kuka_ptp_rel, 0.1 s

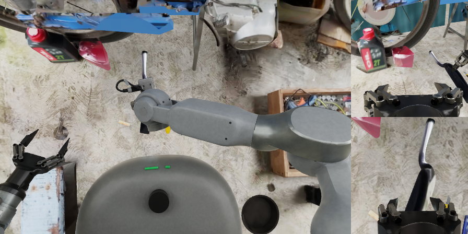R joints -4 77 -72 75 122 -22 50, 424 58 86, 20 14 -97, 27 -96 -8, 69. L joints 115 -64 -51 -115 -23 10 21, 298 328 240, 77 -24 -59, -29 -96 2, 97. Camera 305 0 894, 7 -8 -99, -1 -100 7

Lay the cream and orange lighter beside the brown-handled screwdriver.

R: PTP_REL {A1 1.22, A2 0.43, A3 -2.39, A4 1.26, A5 -3.76, A6 -2.61, A7 -2.69}
R: GRIP(68.7)
